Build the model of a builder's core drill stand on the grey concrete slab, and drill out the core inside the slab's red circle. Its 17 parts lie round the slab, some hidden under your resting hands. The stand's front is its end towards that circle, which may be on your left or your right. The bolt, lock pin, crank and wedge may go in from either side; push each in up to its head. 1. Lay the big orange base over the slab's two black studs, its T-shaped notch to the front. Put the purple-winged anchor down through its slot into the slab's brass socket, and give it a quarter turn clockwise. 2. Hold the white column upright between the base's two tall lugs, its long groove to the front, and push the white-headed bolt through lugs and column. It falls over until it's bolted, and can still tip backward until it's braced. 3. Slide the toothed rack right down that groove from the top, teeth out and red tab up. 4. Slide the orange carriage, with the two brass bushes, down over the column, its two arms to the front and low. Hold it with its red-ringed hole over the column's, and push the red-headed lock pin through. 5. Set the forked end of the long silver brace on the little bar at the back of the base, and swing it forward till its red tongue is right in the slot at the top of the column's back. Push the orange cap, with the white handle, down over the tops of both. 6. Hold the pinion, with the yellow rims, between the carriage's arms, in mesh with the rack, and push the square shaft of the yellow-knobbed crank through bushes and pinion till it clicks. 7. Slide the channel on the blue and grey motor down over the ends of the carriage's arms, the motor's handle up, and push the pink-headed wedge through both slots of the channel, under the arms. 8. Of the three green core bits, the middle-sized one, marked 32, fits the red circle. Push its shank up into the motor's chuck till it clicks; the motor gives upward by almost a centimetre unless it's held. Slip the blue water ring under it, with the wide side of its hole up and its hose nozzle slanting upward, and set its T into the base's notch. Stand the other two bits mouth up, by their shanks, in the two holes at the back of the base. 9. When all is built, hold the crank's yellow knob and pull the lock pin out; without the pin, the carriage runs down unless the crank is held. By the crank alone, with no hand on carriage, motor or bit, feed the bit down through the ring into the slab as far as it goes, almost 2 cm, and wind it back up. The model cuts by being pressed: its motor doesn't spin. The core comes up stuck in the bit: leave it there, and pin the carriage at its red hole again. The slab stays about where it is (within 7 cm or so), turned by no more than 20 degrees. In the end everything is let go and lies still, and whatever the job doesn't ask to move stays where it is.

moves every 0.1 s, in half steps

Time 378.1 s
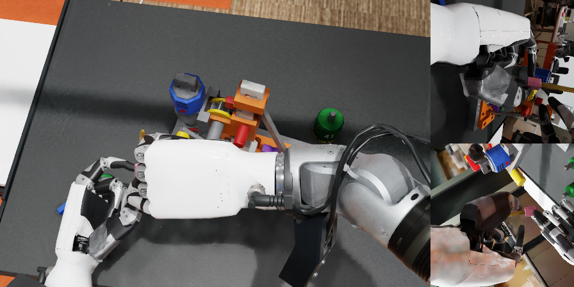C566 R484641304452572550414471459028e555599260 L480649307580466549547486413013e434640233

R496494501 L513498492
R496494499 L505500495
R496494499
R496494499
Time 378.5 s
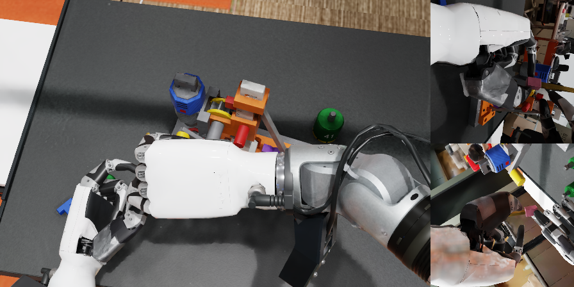C566 R484641304452572549414471459028e555599260 L481649306581465548546486412013e434640233

R496494499
R498494500
R498494500
hold
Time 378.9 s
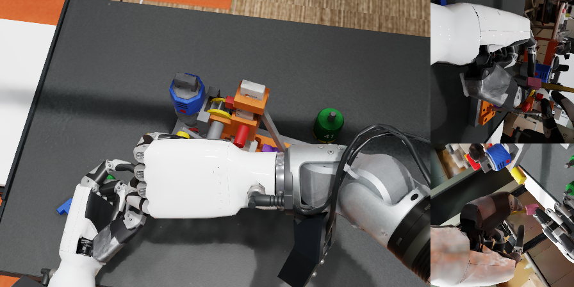C566 R484640304451572549414470458028e555599260 L481649306581465548546486412013e434640233

hold
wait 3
R497512505502500500500
R493520507504500499500
R494526511506498499500
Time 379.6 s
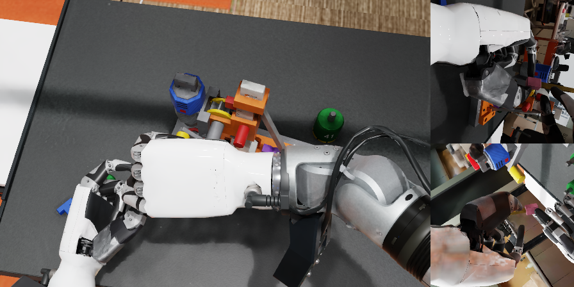C566 R482641305450571550415469458028e554600261 L481649306581465548546486412013e434640233

R497526509
R497524509
R497522507
R499520504
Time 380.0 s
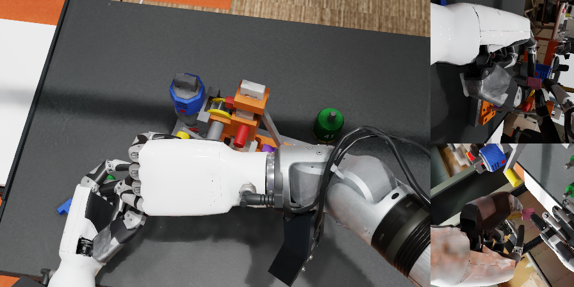C566 R481644306450570551415470457028e553602262 L481649306581465548546486412013e434640233

R500518502
R500516502
R498512500
R500510498
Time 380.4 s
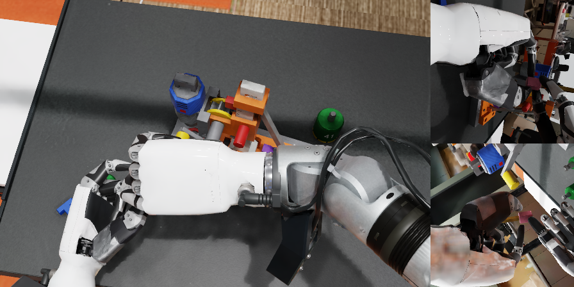C566 R481645307450570551415470457028e552603262 L481649306581465548546486412013e434640233

R500510500502500498485
R498512500502500498485
R498512500500500498476
R500510500500500498483
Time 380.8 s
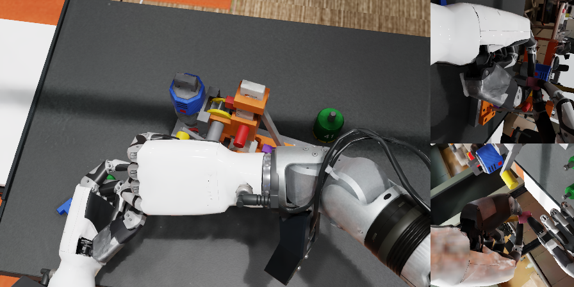C566 R481646307450570551415470457012e552604262 L481649306581465548546486412013e434640233

R500510500500500498493
R502508500500498498493
R502508500500500498493
R502508498
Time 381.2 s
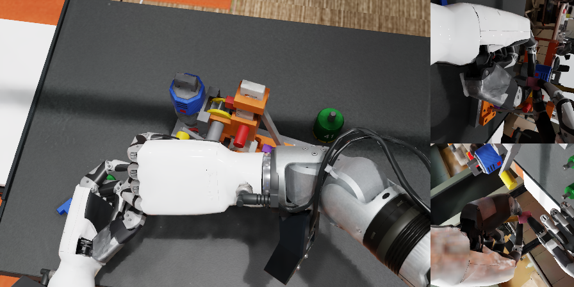C566 R481646307449570551415469457012e552604263 L481649306581466548546486412013e434640233

R502506500
R502506500
R502506500
R502504500
hold
L502496500
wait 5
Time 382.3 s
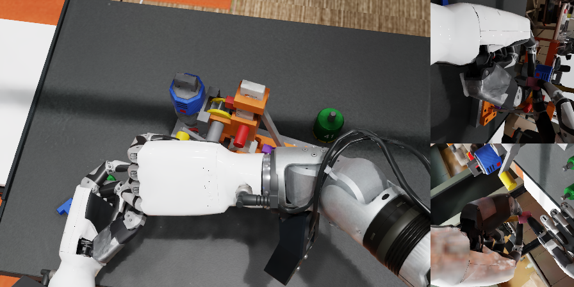C566 R481646307450570551415470457012e552604263 L481649306581466548546485412013e434640233

hold
L500496500502500500514
L500496500502500500511
L500498500502500500507
hold
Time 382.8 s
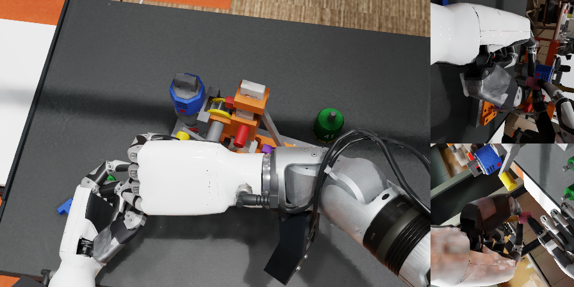C566 R481646307450570551415470458012e552604263 L481649306581466548546485412014e434640233

hold
hold
L496498499502500500520
L493500497502500500520
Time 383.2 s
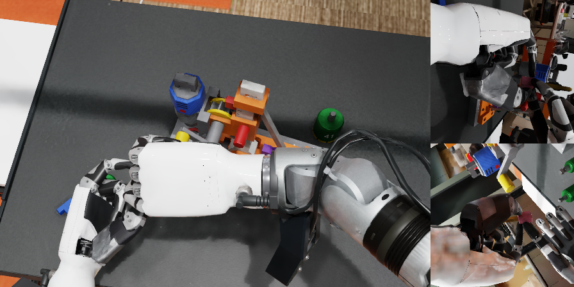C566 R481648307451571551414471458012e552604263 L481647306581463546545487412024e434640233

R496496501 L485504492498500500512
R494488503 L476514490492498503500
R494490503 L472512490492498503500
R496492501 L479512495492496501500
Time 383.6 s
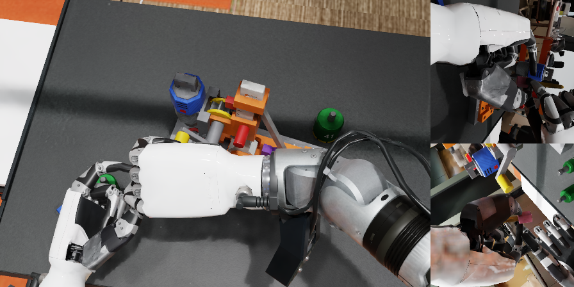C566 R481648307451571551414471458012e552604263 L479646303582463545544489411029e432638232

R496492501 L481514497492496501500
R498494500 L481514497490496502500
L477514496492498501500
L477514496492498501500
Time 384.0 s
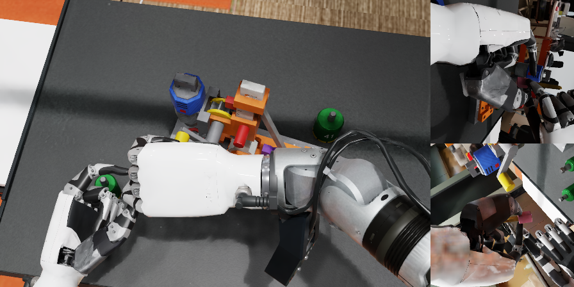C566 R481647307450570551414470457012e552604263 L477645302582463544544489411029e430637230

L477516496492496501500
L482518499490496502500
L488516502490496502500
L490518504490496502500
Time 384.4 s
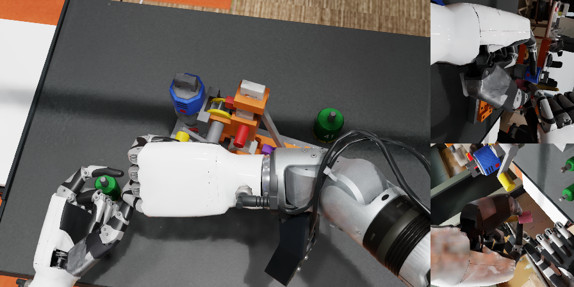C566 R481647307450570551415470458012e552604262 L475644301581462545544489411029e429637230

L490522504490496504500
L490524504490496504500
L490524504490496504500
L492520503492498503500
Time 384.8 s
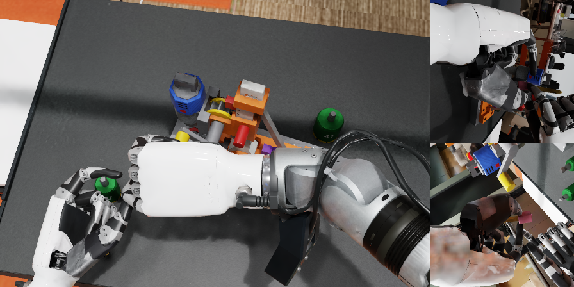C566 R481647307450570551414470458012e552604262 L475646301581464546545488412029e429637229

L496512503
L498506502
hold
hold
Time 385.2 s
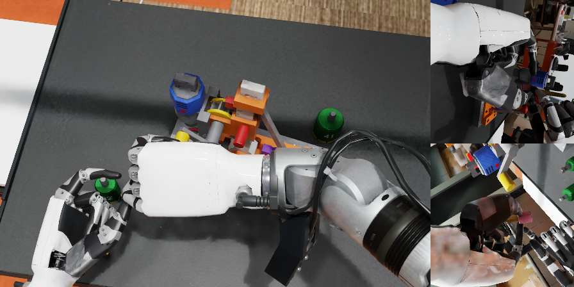C566 R481647307450570551415470458012e552604262 L474647302581465547545486412029e429636229

hold
R499494504492510503493
R499486508485522509493
R501492506477530510493
R500500500471532511493
